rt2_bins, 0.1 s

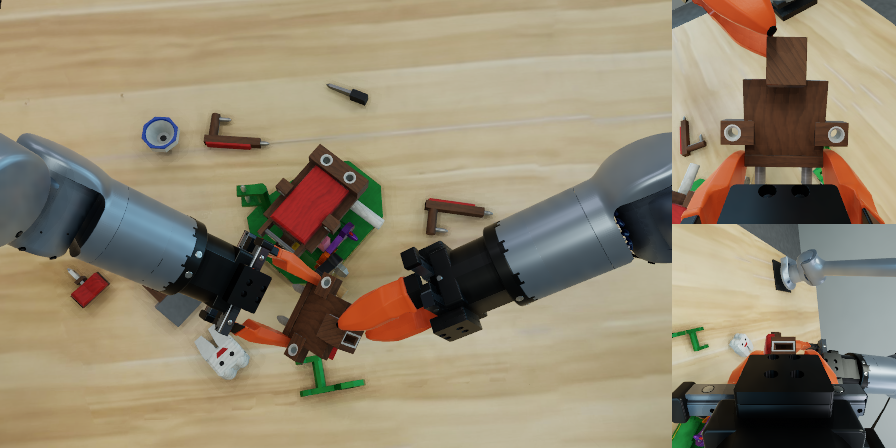R 203 -27 254, -23 84 -49, 14 53 84, 39. L 232 32 197, -28 -69 -67, -85 50 -16, 54. Camera 138 1 756, 30 -2 -95, -8 -100 0

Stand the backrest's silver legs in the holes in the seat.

0 128 129 127 128 128 128 144 128 128 128 128 128 128 142
